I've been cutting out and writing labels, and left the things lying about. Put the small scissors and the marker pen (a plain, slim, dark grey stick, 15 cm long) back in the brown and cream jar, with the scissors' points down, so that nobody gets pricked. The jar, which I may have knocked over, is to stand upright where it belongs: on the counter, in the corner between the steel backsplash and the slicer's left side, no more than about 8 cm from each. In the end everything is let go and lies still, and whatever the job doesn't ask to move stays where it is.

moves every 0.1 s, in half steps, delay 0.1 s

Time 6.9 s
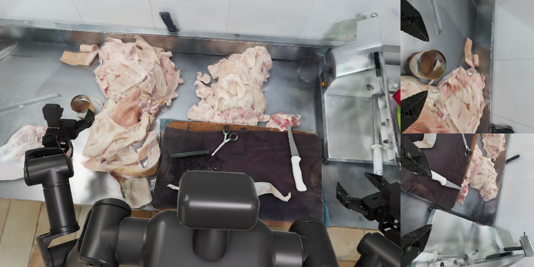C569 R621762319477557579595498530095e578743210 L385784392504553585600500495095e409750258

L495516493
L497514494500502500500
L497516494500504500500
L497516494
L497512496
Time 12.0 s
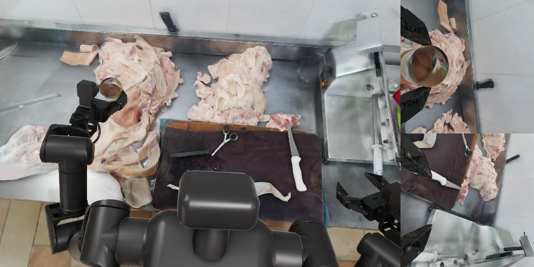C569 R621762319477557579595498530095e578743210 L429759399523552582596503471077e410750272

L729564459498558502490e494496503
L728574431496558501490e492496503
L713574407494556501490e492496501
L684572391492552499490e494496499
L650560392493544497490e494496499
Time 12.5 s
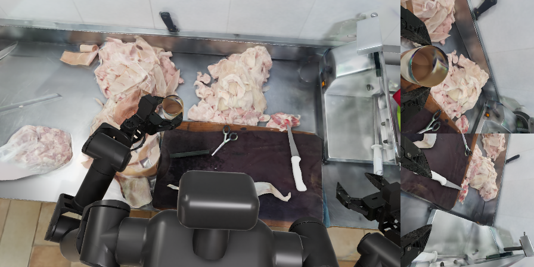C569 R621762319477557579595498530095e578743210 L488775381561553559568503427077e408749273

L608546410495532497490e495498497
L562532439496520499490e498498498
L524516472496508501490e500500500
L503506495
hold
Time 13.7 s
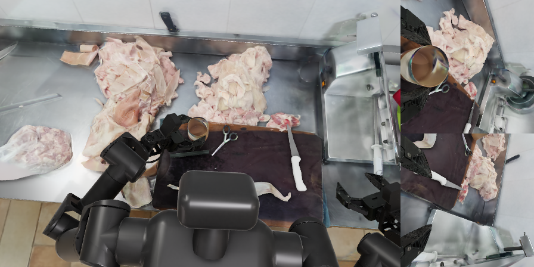C569 R621762319477557579595498530095e578743210 L503783369571553547556500417077e408749272

L497514496
L498512498
L498514498
L500514498
L500514498
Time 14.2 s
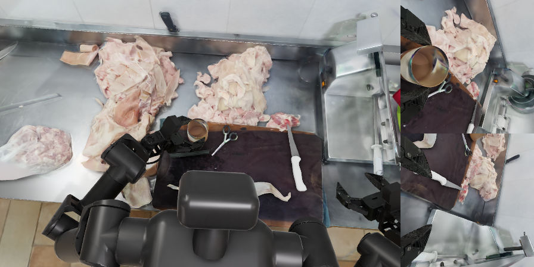C569 R621762319477557579595498530095e578743210 L502786369571553547555501417077e407749271

L500512498
L500508498
L500504498
hold
hold
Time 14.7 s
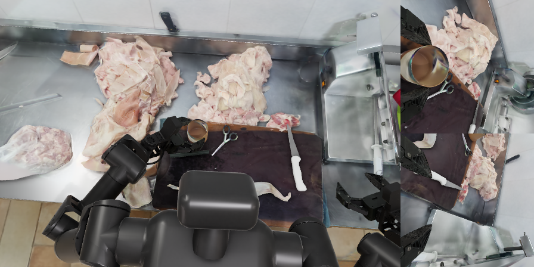C569 R621762319477557579595498530095e578743210 L502788369570553547555500417077e407749271

L500502498500500500514
L500502498500500500514
L500502498500500500512
L498502500500500500506
hold
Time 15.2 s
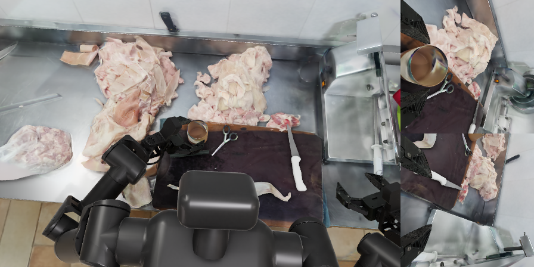C569 R621762319477557579595498530095e578743210 L503788368571553547555500416089e407749270

hold
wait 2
L484476488
L469454478498498498500
L458430472500498498505
L451420469502498500505
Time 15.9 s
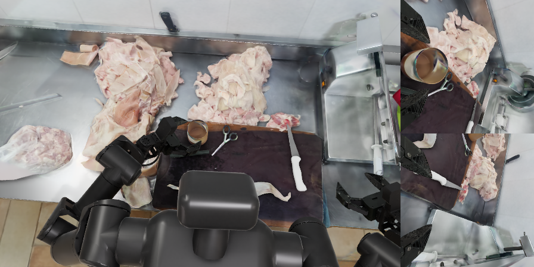C569 R621762319477557579595498530095e578743210 L497780365571553547556499417090e404747268

L469448480
L489484494
L499502496
hold
hold
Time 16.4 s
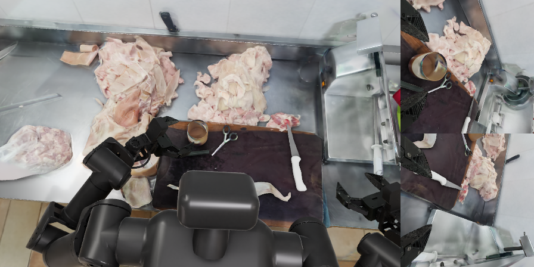C569 R621762319477557579595498530095e578743210 L493774362570553548556500417094e399742266

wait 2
L503506493498508502500e493494509
L501524480497522510500e479480523
L489548463497538521500e461464538
L470570448494550527500e452448543
L445578441488550532500e452442543
L430570449488540532500e461446536
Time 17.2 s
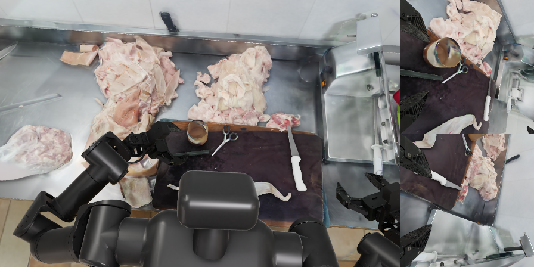C569 R621762319477557579595498530095e578743210 L488787350572567518524501403094e392736271

L445544469493526521500e475464522
L474520488497510510500e489484510
L494506499
hold
hold
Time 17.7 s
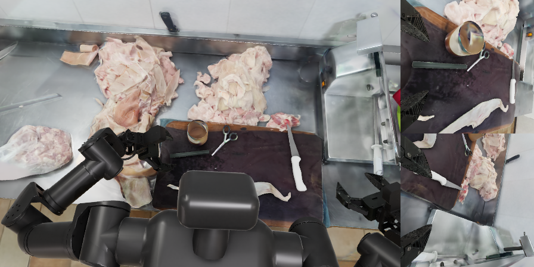C569 R621762319477557579595498530095e578743210 L481792346566575508513500401094e388730275

hold
L501504504500500500460
L503508504500502500460
L503510504500502500460
L505510503500502500460
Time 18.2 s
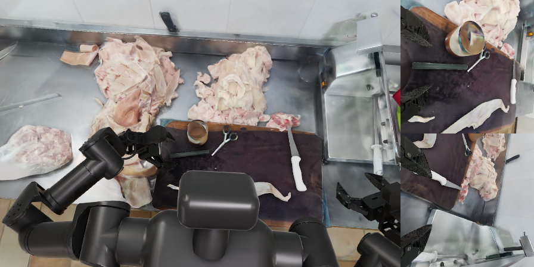C569 R621762319477557579595498530095e578743210 L482793347566575508512500401069e388730276

L505510503500502498473
L505510503500502498483
L500508502500500500492
L502506502
L502508502
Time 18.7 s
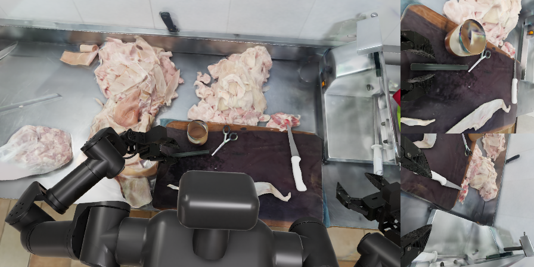C569 R621762319477557579595498530095e578743210 L482795347566574507511500401034e389731276

L502512500
L502512502
L504512499
L504510499
L502506502
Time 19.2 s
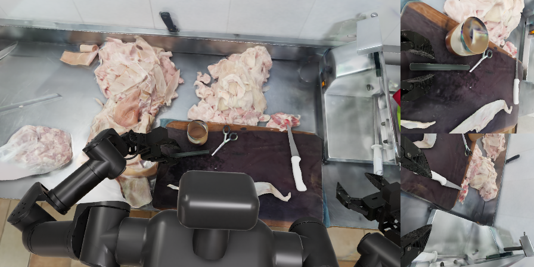C569 R621762319477557579595498530095e578743210 L483798347566574507511500401034e390732276

L500506502
L500506502
L500508500
L500508500
L500508500
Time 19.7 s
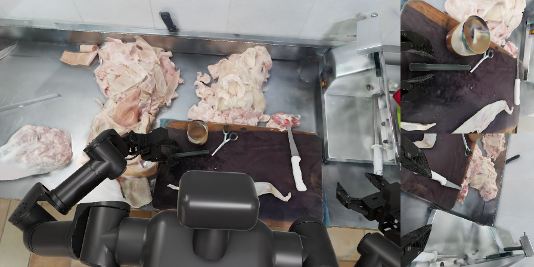C569 R621762319477557579595498530095e578743210 L483799347566574508511500401034e390733276

L500510500
L500510500
L500510500
L502508500
L500510500
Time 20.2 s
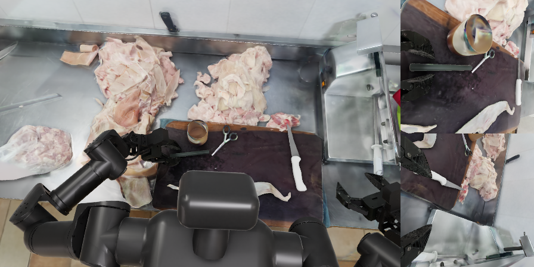C569 R621762319477557579595498530095e578743210 L483801348567574508511500401034e391733276

L500512498
L500500500500500500500
hold
hold
hold
L500500500500500500487
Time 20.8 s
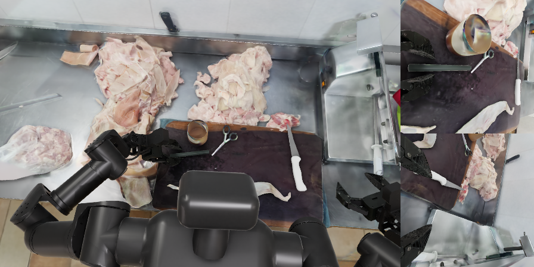C569 R621762319477557579595498530095e578743210 L484801348567574508511501401034e391733276

L500498500500500500487
L500500500500500500469
L498500502500500500475
L498502502500500500484
L498500500500500500490
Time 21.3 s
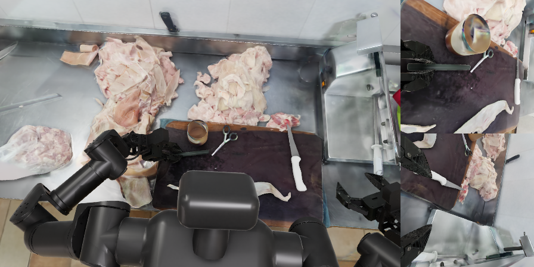C569 R621762319477557579595498530095e578743210 L484800348567574508510501401011e391733276

L500498500500500500490
L500498500500500500490
L503470504
L505442507
L510412515
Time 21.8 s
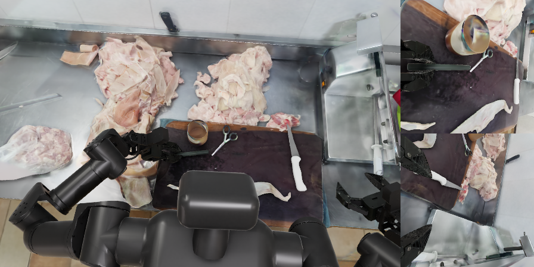C569 R621762319477557579595498530095e578743210 L484795348567574507511500401011e390732278

L512400514
L512392516
L513390518
L508430515
L506472511
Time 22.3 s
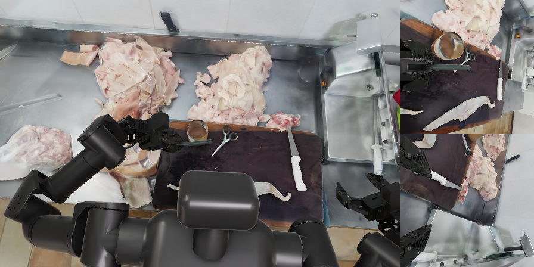C569 R621762319477557579595498530095e578743210 L486774350567574507511500401011e389729283

L502498500
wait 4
L505496503502502500490e502502502
L512486512510506499490e503500508
L520474525520512499490e504500514
L527462533528518500490e507498521
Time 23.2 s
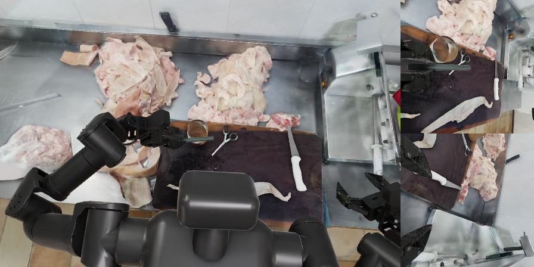C569 R621762319477557579595498530095e578743210 L488770353568573510506508400011e390729286

L535452535537526503490e508496529
L542444536545534506490e511494535
L545442532550540509490e512494539
L544444524552544513490e514490540
L543450516555546518490e514486542
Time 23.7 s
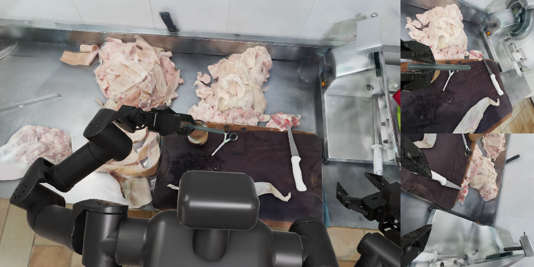C569 R621762319477557579595498530095e578743210 L497758360568571517478542412011e392727292

L536458513558548526490e515484546
L527468508559550534490e515480546
L516480510558548538490e515478546
L504490516557546544490e514476544
L493496521555542549490e514474542
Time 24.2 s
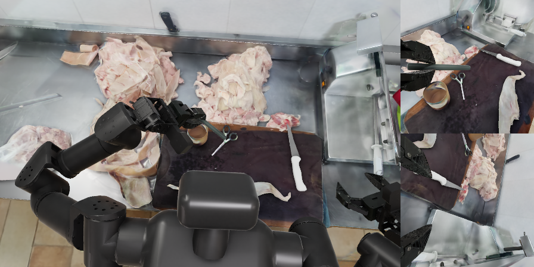C569 R621762319477557579595498530095e578743210 L503750364553579530428561468011e395723304

L484496529552538549490e512472539
L477498534547532548490e511472535
L471496538545526544490e508474529
L471494537538520541490e507478523
L473492534531516534490e507480519
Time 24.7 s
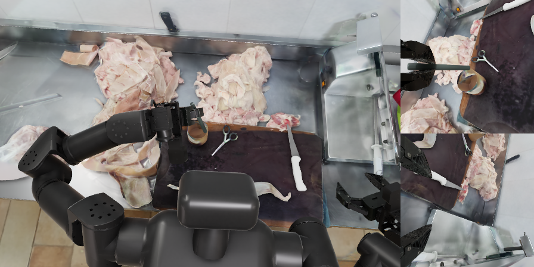C569 R621762319477557579595498530095e578743210 L496750372530580552405529511011e398717311

L480490527524512525490e504484514
L486494518514506514490e503490508
L495496509505502505490e503496504
L499498504
hold
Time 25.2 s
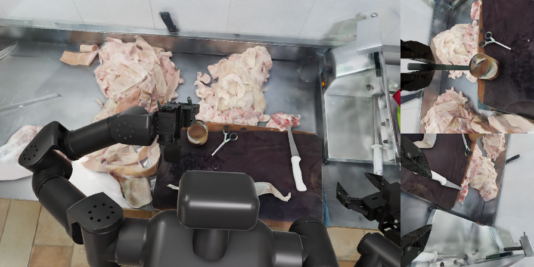C569 R621762319477557579595498530095e578743210 L494749376524577559403516519011e399715314

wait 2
L501528496
L505558491
L507580481498500502490
L504552485
L506546485
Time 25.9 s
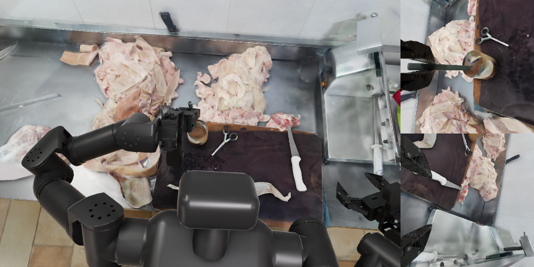C569 R621762319477557579595498530095e578743210 L494758375523576560403515518010e399719311

L505544493
L506550487
L505528491
L503524492
L503524495
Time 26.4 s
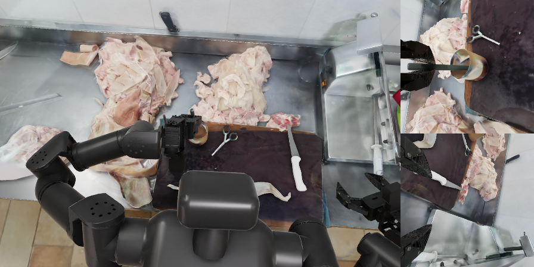C569 R621762319477557579595498530095e578743210 L495767373523577560403515518010e400722309

L503526492
L503520493
L501516496
L501516496
L501514496
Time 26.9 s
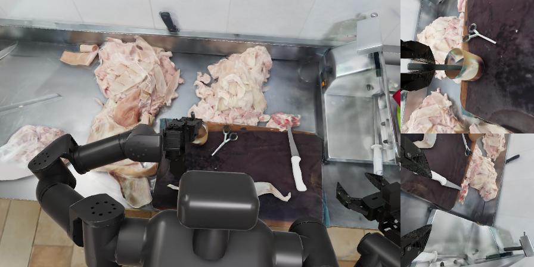C569 R621762319477557579595498530095e578743210 L496771372523577560403515518010e400724308

L501514496
L502512498
L502510498
L502506498
L502504498
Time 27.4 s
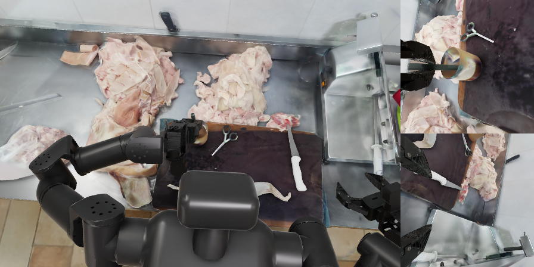C569 R621762319477557579595498530095e578743210 L496773372523577560403515518010e400725308

L502504498
hold
hold
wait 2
L500500500500500500530
L500500500500500500530
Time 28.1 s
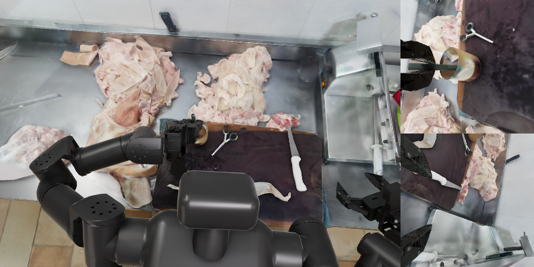C569 R621762319477557579595498530095e578743210 L496774372523577560403515518012e400725308

L500500500500500500526
L500500500500500500512
hold
hold
hold
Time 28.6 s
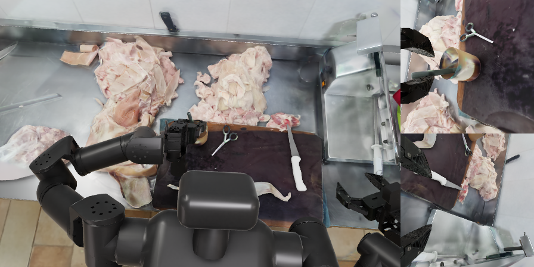C569 R621762319477557579595498530095e578743210 L496774372523577560403515518039e400725307

hold
L494470487
L490442473500498498500
L473414469502500498540
L456406464502500498540
L433408469504500499540
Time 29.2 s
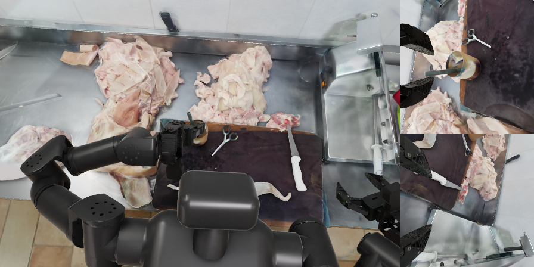C569 R621762319477557579595498530095e578743210 L493763365523578559403516518056e395719305

L423418471504500499529
L411426474504500501518
L411428474502500502509
L407428475
L407426475
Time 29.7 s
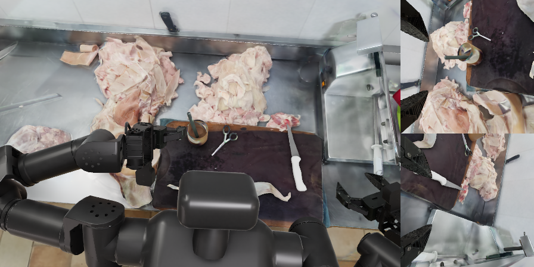C569 R621762319477557579595498530095e578743210 L471743356525578558403518518095e378692286

L406426475505498503500
L406428475505498505500
L438454489505496505500
L474480502505496503500
hold
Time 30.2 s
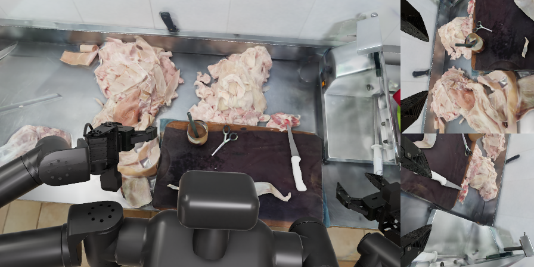C569 R621762319477557579595498530095e578743210 L455730352523577560403515518095e374668262

hold
hold
R495500507502498500500e503502504
R482500527504492501500e510508515
R460498556508482503500e521516533
R440494585513472504500e534522552
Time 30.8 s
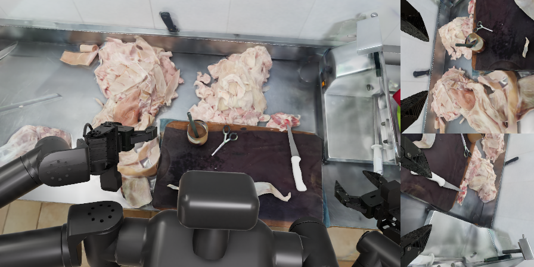C569 R617762324472555579594497535095e580744214 L455730352523577560403515518095e374668261

R418490605515464504500e542526567
R399486615516456502500e548524580
R384480618518450499500e552520592
R373478613518446495500e555514601
R367480604515444490500e558506607
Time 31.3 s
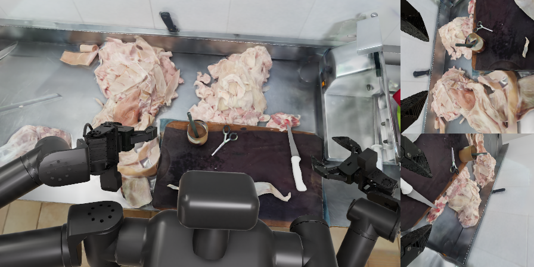C569 R591759351442544569573491567095e591748233 L455730352523577560403515518095e374668261

R367486590512442486500e558494611
R375492572511442480500e556484609
R389504554509446477500e553474603
R409516539506450473500e552464596
R433528524502452469500e549458588
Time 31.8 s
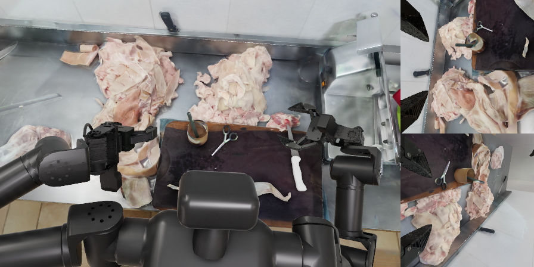C569 R564760366424550542535477591095e603746255 L455730352523577560403515518095e374668261

R460534514499458468500e546452580
R483538508499464468500e540452567
R503540504497470468500e534452554
R516536502498478472500e530456542
R524530501499484476500e525462531
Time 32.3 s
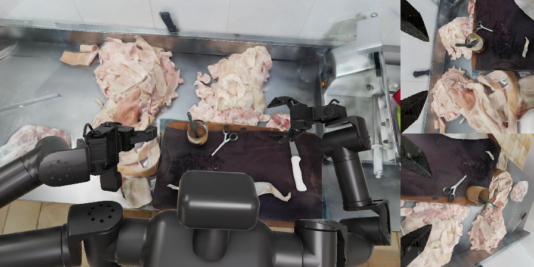C569 R556770367430570516497474597095e612736272 L455730351523577560403515518095e374668261

R524524499497488482500e517472522
R516512498499492490500e510482515
R508504501e505492505
hold
hold
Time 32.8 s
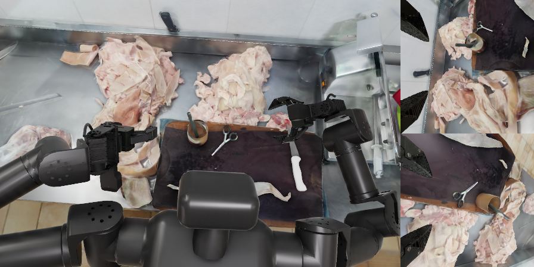C569 R560774367437577511487476596095e616730276 L455730351523577560403515518095e374668261

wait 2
R494502501e499500504
R476506499500492498500e492500515
R451514499498484498500e484502533
R427518500497476496500e477502548
R411522499499470494500e470498559
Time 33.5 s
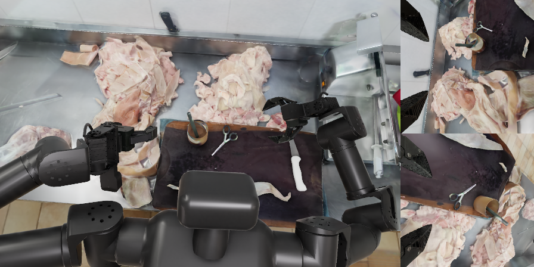C569 R552777367438578503478478595095e613730282 L455730351523577560403515518095e374668261

R400522496501466492500e465494568
R402526492502462488500e460488572
R407526487501458482500e457480579
R419526487503456477500e455470581
R438526491506456475500e455464577
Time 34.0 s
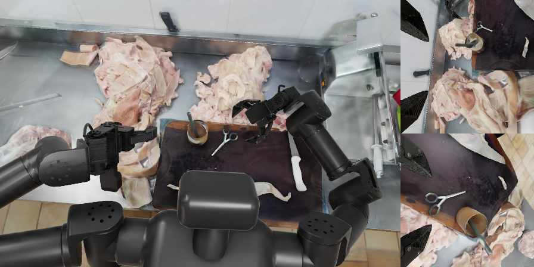C569 R532784363448584486448482584095e605727296 L455730351523577560403515518095e374668261

R459526494508458471500e458458571
R477522497508464471500e458456563
R492518503508468471500e463458554
R507514507506474473500e468462543
R507508509505480479500e476468532
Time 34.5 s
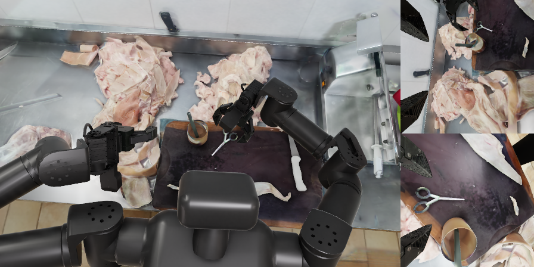C569 R525791361477595478422495562095e596719311 L455730351523577560403515518095e374668261

R507502507504488487500e486480518
R503500504501496496500e495492507
hold
hold
hold
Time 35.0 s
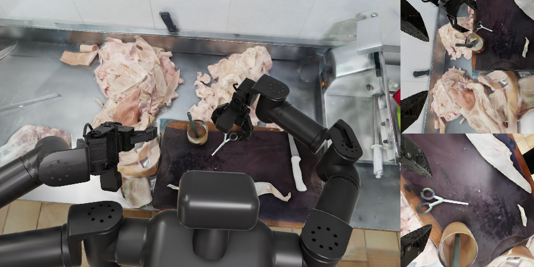C569 R527792362485597478418500557095e593715315 L455730351523577560403515518095e374668261

hold
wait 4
R500504500500500500460
R500506498500500500460
R500508498500500500460
R501510496500500500462
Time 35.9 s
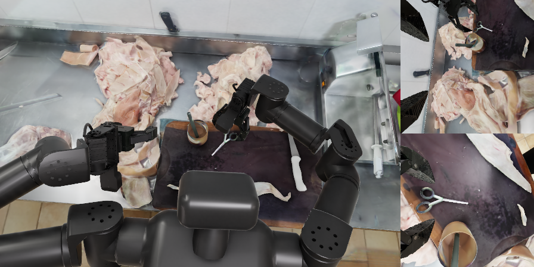C569 R526793363485597479417500556060e593715315 L455730351523577560403515518095e374668261

R501512496500500498479
R501512496500500498489
R501510496e502492502
R501512494e504492501
R506508499
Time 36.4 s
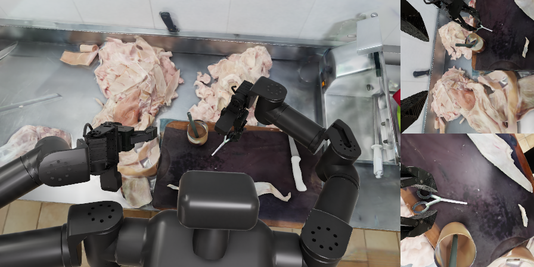C569 R526795362485597478417500556040e592715315 L455730351523577560403515518095e374668261

R504506499
R504506499
R504508499
R504510499
R502512498
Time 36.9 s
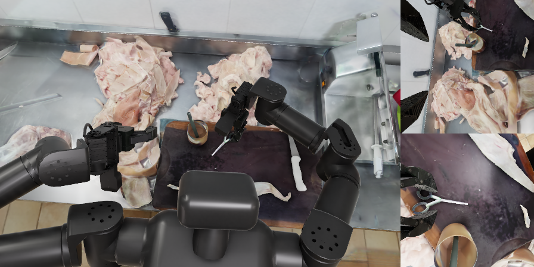C569 R526796362485597479417500556040e593715315 L455730351523577560403515518095e374668261

R499512496
R499512496
R501512496
R501512496
R501512496
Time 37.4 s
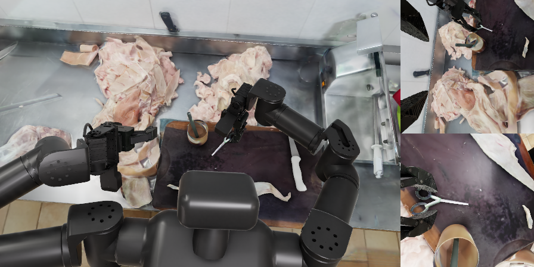C569 R526798362485597479417500556040e592715315 L455730351523577560403515518095e374668261

R500510498
R500510498
R500510498
R501510496
R501510496
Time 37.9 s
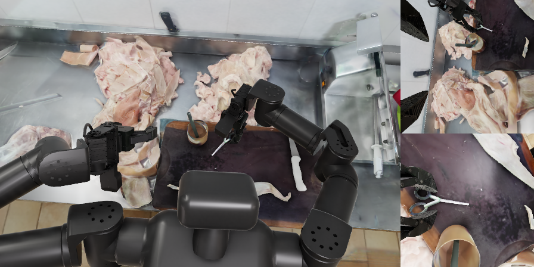C569 R526800362485597479417500556040e592716315 L455730351523577560403515518095e374668261

R501510496
R502510498
R500510498
R500512498
R499512496
